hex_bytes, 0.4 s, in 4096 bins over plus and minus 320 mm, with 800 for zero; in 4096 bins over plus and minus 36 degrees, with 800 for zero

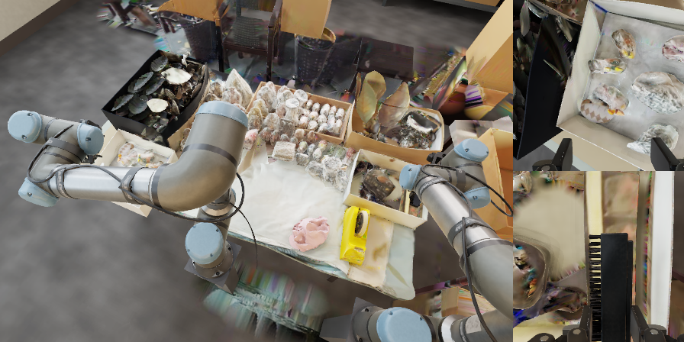R 615 949 445, 0 100 0, 92 0 -39, 35. L -555 787 565, 3 90 44, -6 44 -90, 69. Camera 1067, 0 86 51, 100 0 0

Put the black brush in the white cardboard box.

80D8058948008047EFFFF80080080080080080037D
